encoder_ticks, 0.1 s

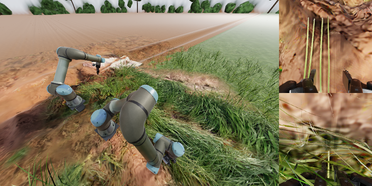R joints 2 -44 108 -155 -90 -69, 149 -848 32, 0 0 -100, 33 95 0, 13. L joints 107 -41 72 -105 -76 41, 586 667 153, -35 16 -92, 42 91 0, 49. Camera -82 -706 969, 58 39 -71, 55 -83 0
2066,1546,3282,284,1022,1266,13,3265,1583,2869,859,1184,2511,49

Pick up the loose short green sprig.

2066,1551,3279,280,1022,1267,13,3265,1583,2869,859,1184,2511,50
